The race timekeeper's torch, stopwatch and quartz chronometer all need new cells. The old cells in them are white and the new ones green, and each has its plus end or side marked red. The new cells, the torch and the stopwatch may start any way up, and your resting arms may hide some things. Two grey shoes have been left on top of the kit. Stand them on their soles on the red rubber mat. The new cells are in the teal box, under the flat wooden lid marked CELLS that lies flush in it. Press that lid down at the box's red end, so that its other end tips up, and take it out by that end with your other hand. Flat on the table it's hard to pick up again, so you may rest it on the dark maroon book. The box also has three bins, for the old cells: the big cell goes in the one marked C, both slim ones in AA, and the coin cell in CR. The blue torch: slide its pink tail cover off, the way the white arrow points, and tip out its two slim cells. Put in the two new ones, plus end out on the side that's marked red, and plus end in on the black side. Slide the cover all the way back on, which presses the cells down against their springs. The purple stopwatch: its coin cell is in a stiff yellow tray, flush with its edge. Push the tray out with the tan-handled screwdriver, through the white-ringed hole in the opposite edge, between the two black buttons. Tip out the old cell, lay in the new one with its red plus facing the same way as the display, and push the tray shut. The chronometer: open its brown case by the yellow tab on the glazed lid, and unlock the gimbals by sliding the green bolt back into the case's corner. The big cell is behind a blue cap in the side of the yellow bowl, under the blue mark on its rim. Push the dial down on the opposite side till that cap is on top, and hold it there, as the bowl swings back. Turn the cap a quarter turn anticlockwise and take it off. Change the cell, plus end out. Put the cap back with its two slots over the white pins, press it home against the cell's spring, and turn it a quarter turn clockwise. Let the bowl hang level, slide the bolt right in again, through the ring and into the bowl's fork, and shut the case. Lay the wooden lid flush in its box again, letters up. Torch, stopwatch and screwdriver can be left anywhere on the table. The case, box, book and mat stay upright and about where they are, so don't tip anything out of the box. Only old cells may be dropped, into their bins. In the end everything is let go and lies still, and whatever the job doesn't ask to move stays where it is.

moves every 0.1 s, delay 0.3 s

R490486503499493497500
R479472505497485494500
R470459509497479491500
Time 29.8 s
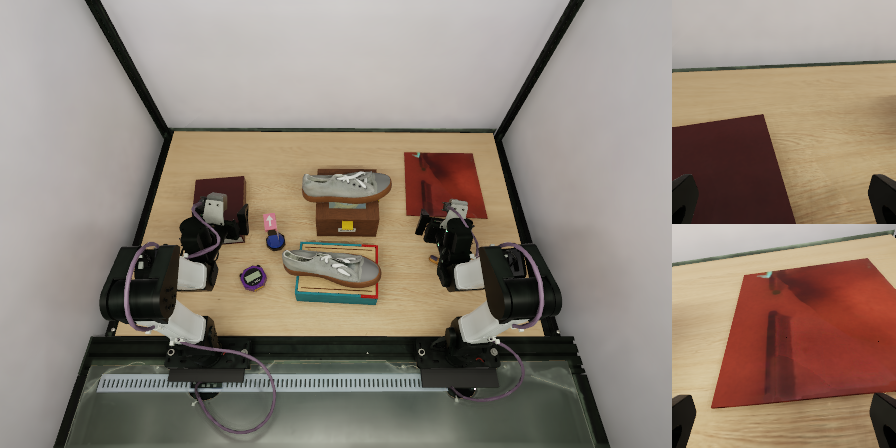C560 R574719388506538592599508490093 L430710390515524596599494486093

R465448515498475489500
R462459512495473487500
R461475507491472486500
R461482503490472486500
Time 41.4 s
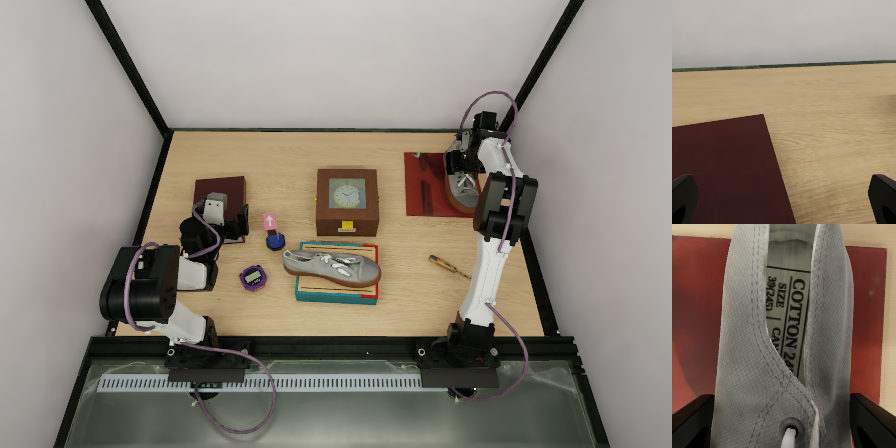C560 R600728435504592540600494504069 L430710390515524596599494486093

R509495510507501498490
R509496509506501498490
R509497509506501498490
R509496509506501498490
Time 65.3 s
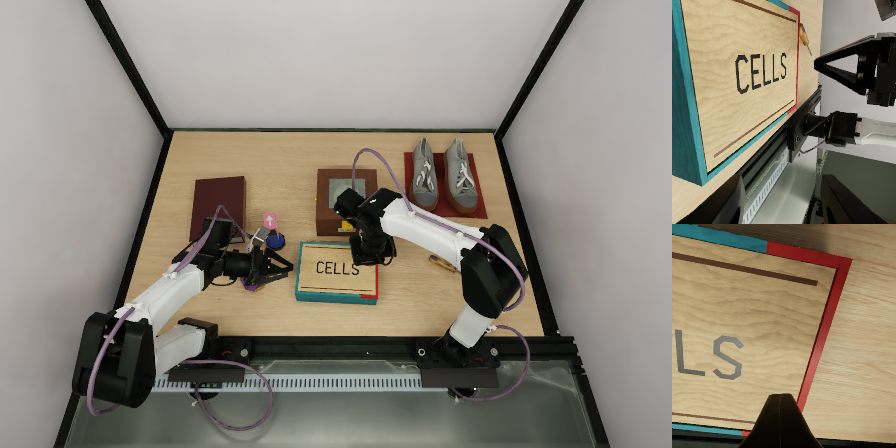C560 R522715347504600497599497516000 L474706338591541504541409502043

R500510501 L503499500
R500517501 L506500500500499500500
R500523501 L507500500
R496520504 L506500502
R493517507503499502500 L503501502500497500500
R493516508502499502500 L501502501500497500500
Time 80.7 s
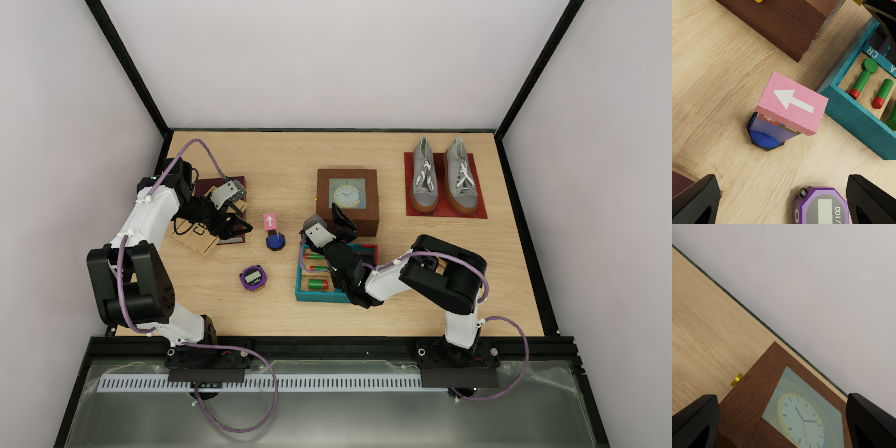C560 R492698375476501597575436519067 L446701370562576518553477418069

R498474501506498507500 L503507502502516521500
R498477501505499507500 L500507501502513519500
R499482501504499506500 L496507499501508515500
R499484501503500505500 L495507499500506513500
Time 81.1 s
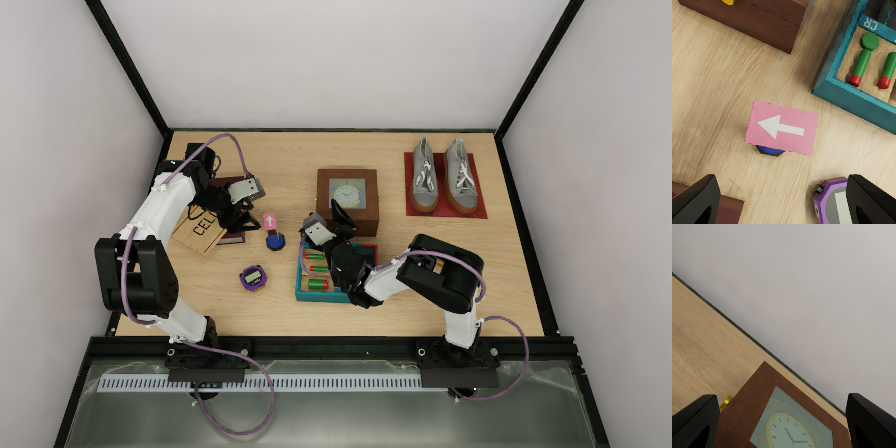C560 R492693375475494597577438516067 L452700372552584512537490408069

R499487501502500504500 L496506500500506513500
R499491501 L499505502501508513500
R500497500 L500505502501509514500
L498506501501507513500
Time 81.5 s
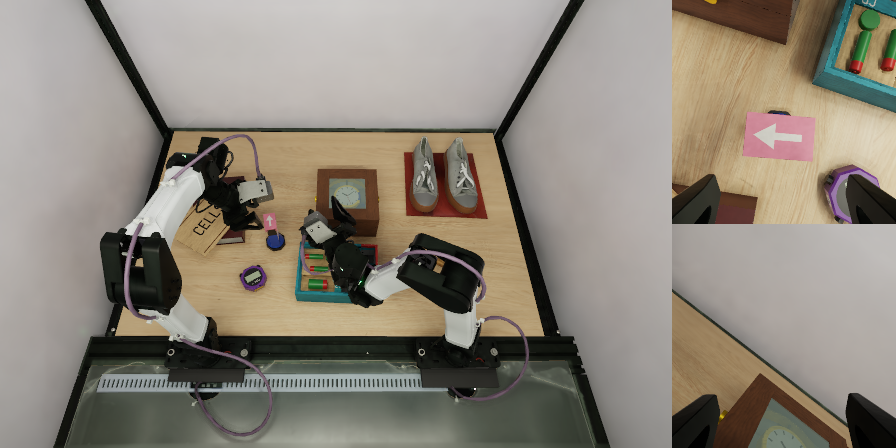C560 R492689376475490596579441515067 L453700372545589510530495405069

R500504500 L495506500500504511500
R500504500 L492506499500501508500
R500504500 L491506499499500507500
R500504500 L492506500499500506500
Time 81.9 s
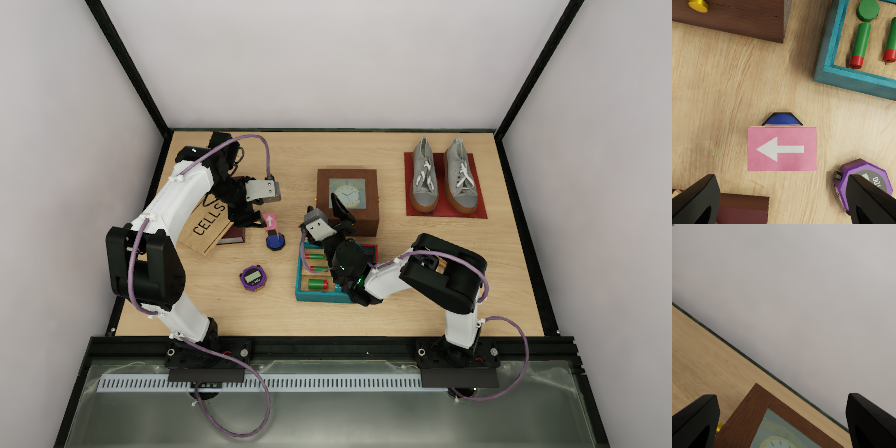C560 R492687376475489596580442514067 L456700373540591509521500402069

R500504500 L492506500499499506500
R500504500 L492506500499499506500
R500504500 L493505500499499505500
R500504500 L495503500499499503500
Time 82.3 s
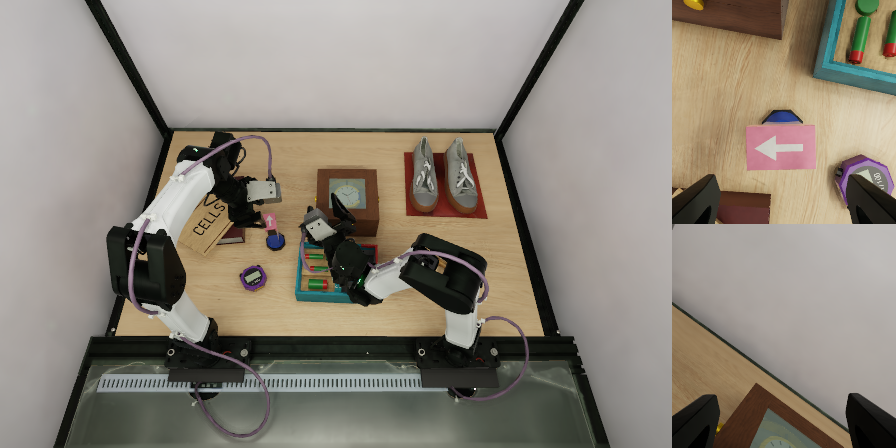C560 R492687376475489596580442514067 L455700373539592508520500402069

R500504500 L498502500
R500504500
R500503500
R500503500
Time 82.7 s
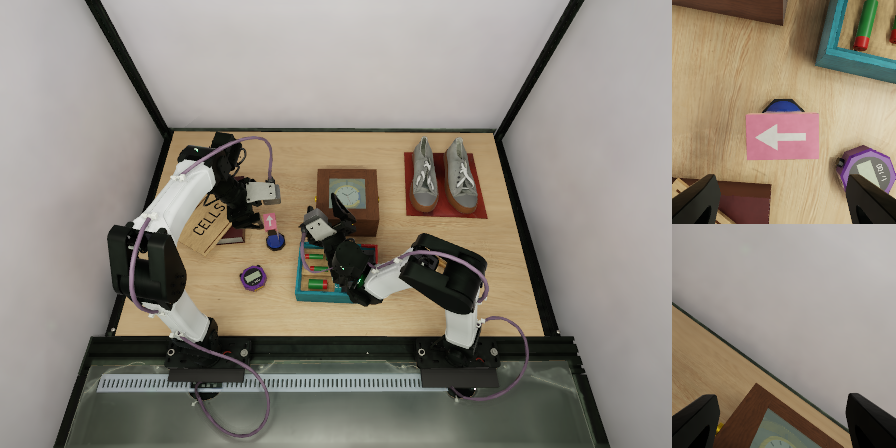C560 R492687376475489596580442514067 L453701373535593508521500402069

R500503500
R500502500
hold
hold
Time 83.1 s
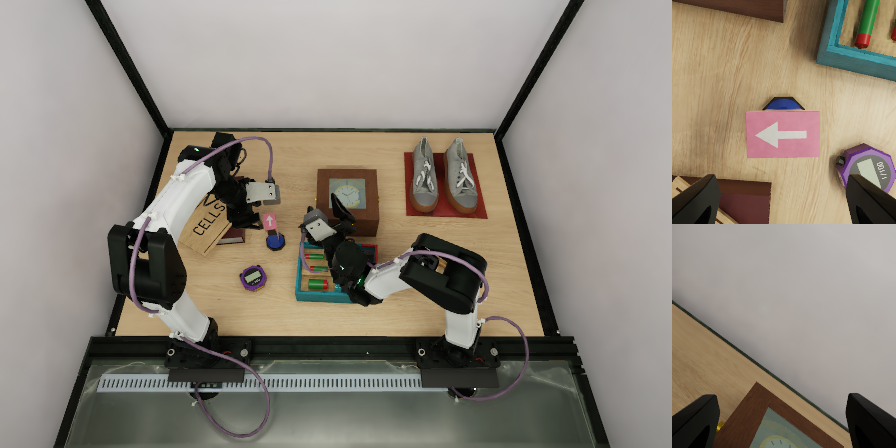C560 R492688376475490596580442515067 L453701373534594508521500402069

L505507501
L508514502
L510519502
L508518501
L506519500
L505517501
L505518501
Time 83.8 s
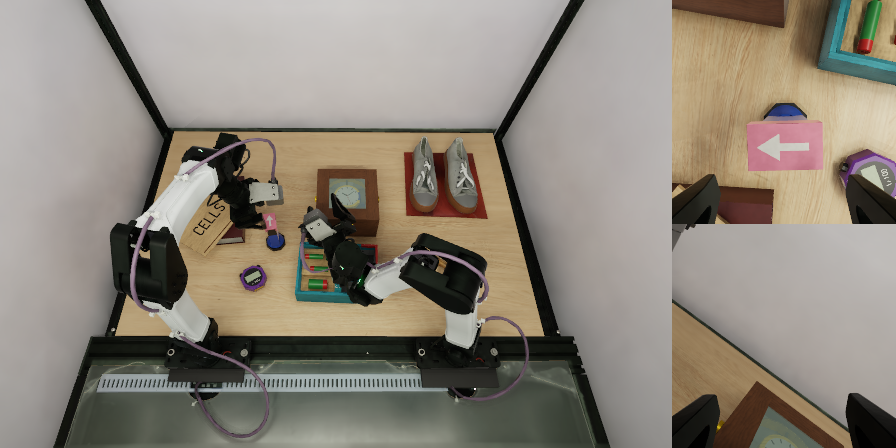C560 R492688376475490596580441515067 L456703373535593508520501402069

L505519500
L504518500
L504517500
L504516500
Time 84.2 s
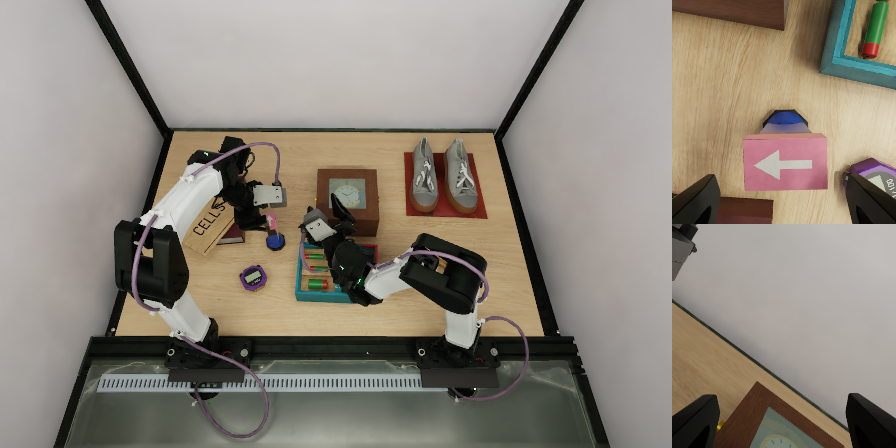C560 R492688376475490596580442515067 L457706374535593508520501402069

L503514499
L501512498
L500511498
L499510498
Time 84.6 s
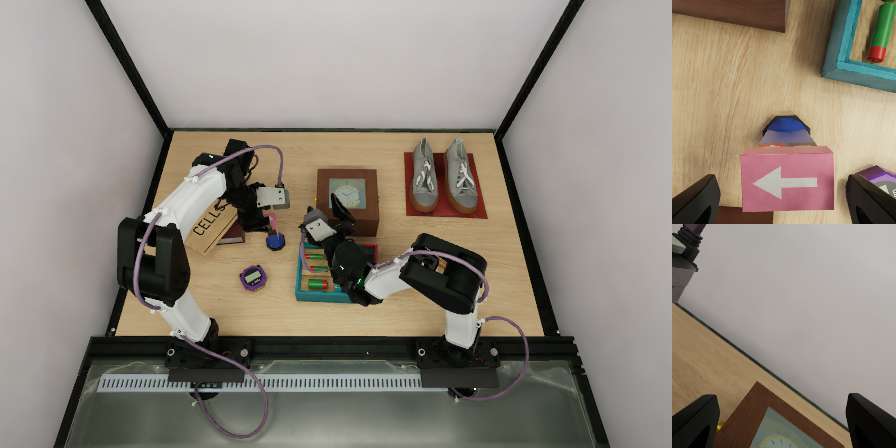C560 R492688376475490596580442515067 L459708375535593508520501402069

L499510497
L499510497
L499508497
L500504499
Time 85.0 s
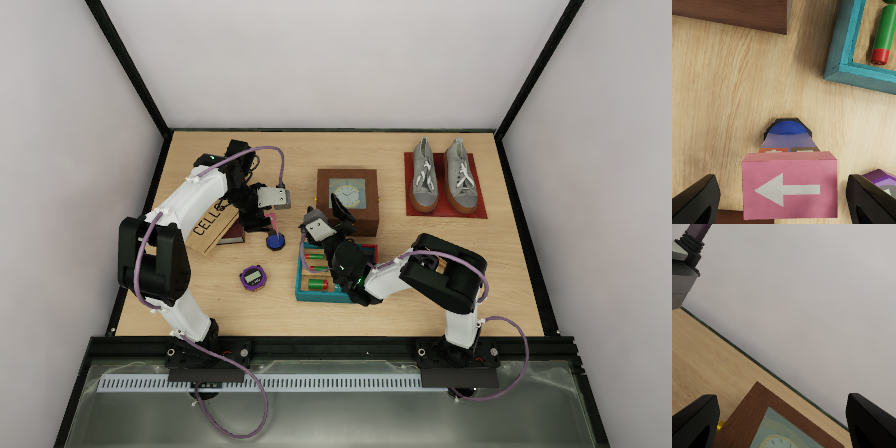C560 R492688376475490596580442515067 L459709374535593508520501402069

hold
hold
hold
hold
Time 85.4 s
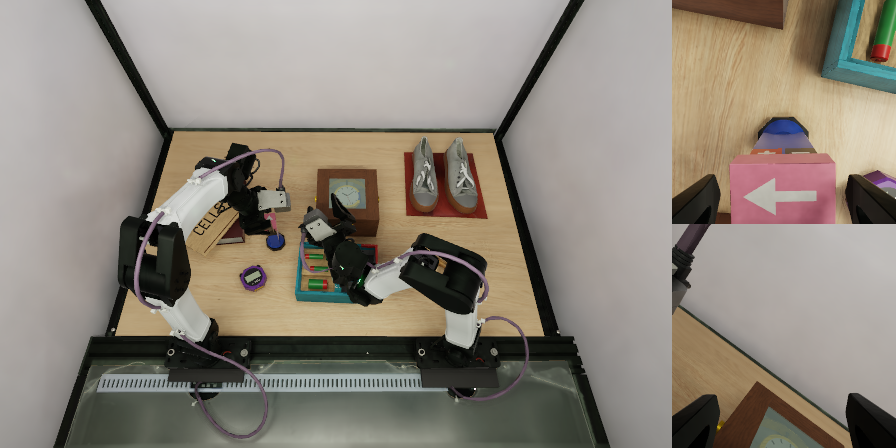C560 R492688376475490596580442515067 L459711374535593508521500402069

hold
L499500499500500501460
L499500500500500500460
L500499500500500500460
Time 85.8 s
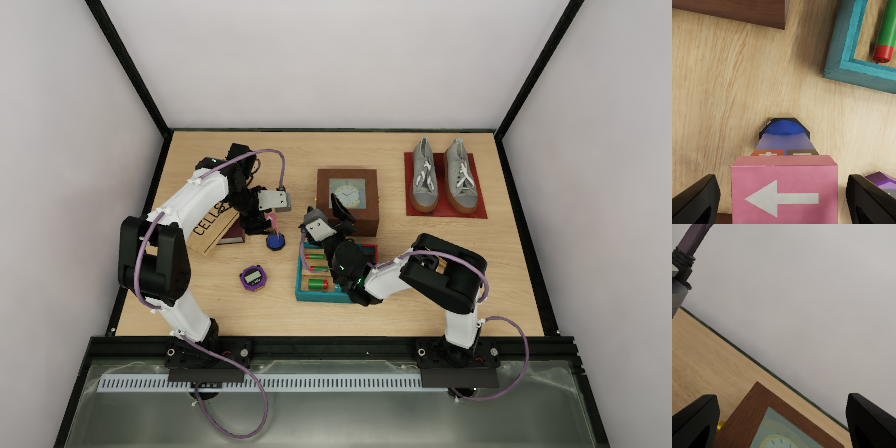C560 R492688376475490596580442515067 L459711374535593508521500402069

L500499499500500500460
L500499499500500500460
L500499500500500500460
L497476500500499500490
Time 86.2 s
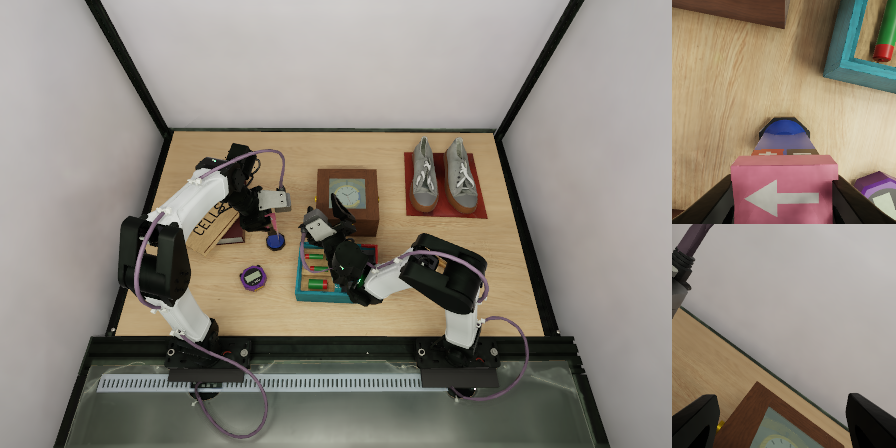C560 R492688376475490596580442515067 L459711374535593508521500402048

L495454500500498500490
L483434503499494498490
L474422507500490495490
L463423505499486493490
L459427499496484492490
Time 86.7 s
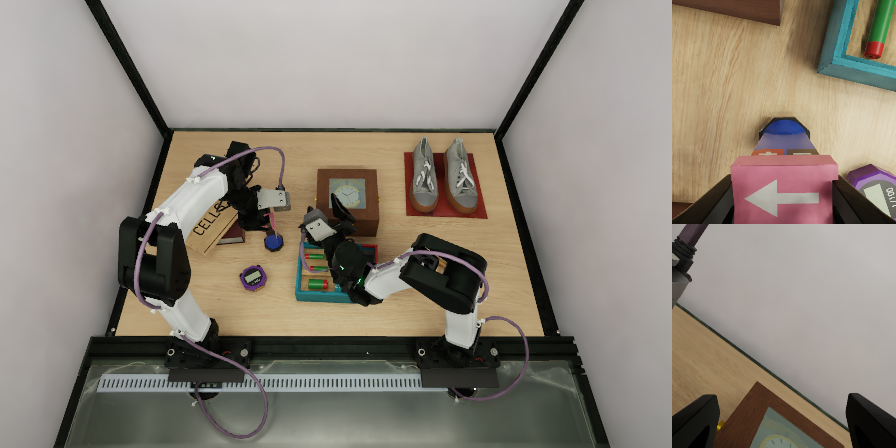C560 R492688376475490596580442515067 L458704374533594507522500402048

L467431496497483489490
L475433497498482486490
L486442498500481483490
L493447500501479482490
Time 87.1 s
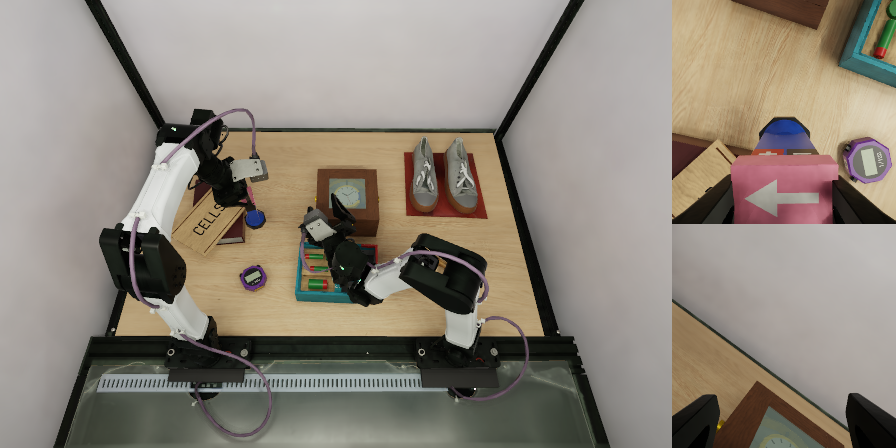C560 R492688376475490596580441515067 L444682379534593516539502408048

L501454503501479480490
L506456506501478479490
L510458509500477479490
L513461511498477479490
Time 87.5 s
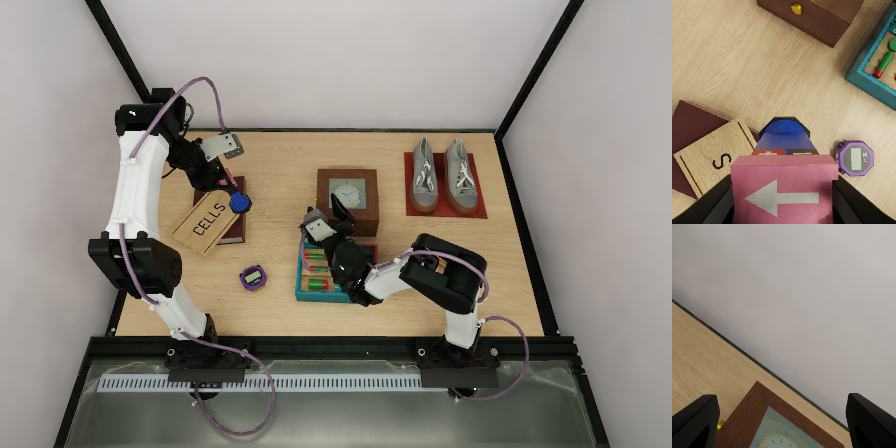C560 R492688376475490596580441515067 L438669380539589524557497418048

L517466511495477479490
L520470511493478479490
L524476511490479480490
L526478510489479480490
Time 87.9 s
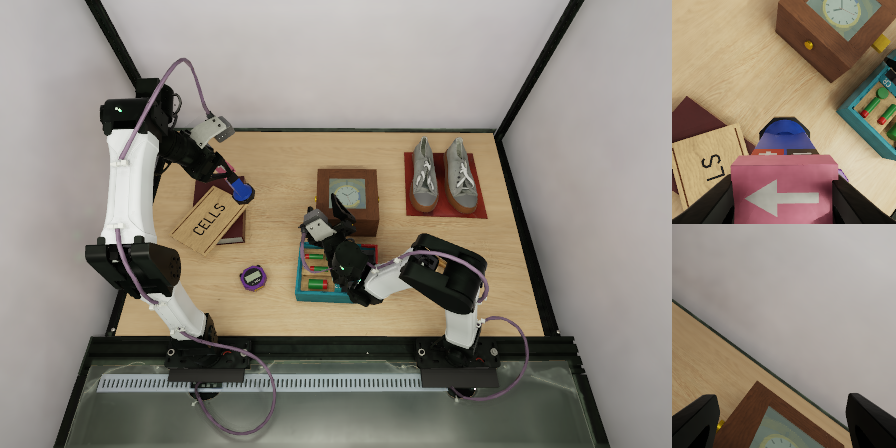C560 R492688376475490596580441515067 L439661383544584531573487433048

L531481509488480481490
L533484508487480482490
L535486509486480484490
L536488510486480485490
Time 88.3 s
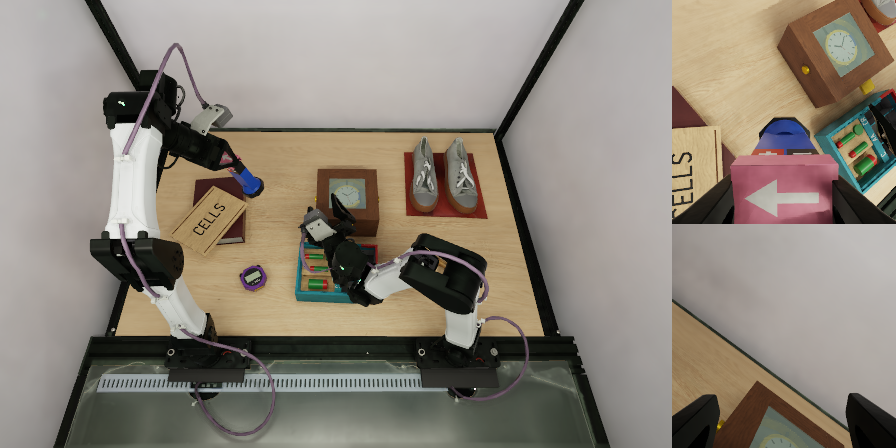C560 R492688376475490596580441515067 L444660386547583529583470453048

L539495511485480486490
L541501510485480488490
L542506511487481490490
L542511513490482492490
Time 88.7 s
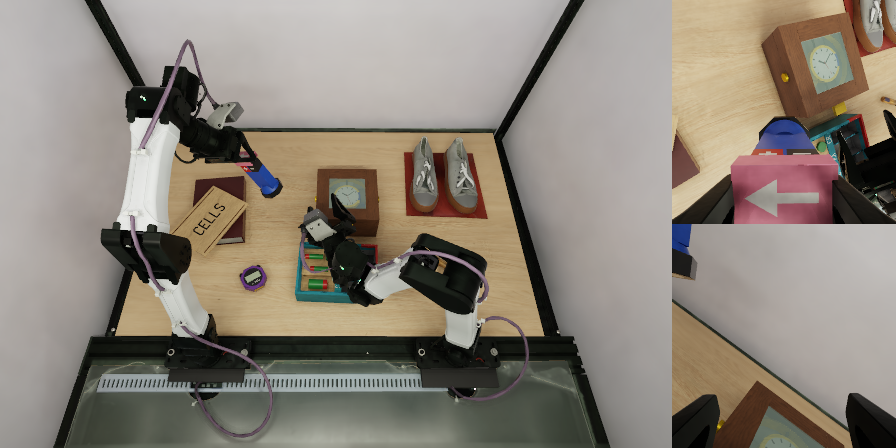C560 R492688376475490596580441515067 L454662388549584523586455476048

L539516514491483494490
L538517516492484495490
L536513518495486495490
L533512518497488495490
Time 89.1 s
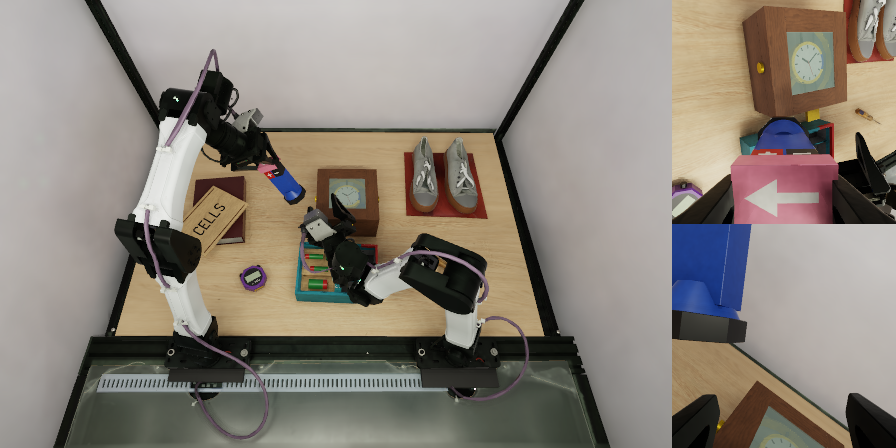C560 R492688376475490596580441515067 L468670387549586515587450500048

R497497499 L531511514497490495490
R497497499 L522504513499492495490
R497498499 L517499509502494495490
R497497499 L514496506503495495490
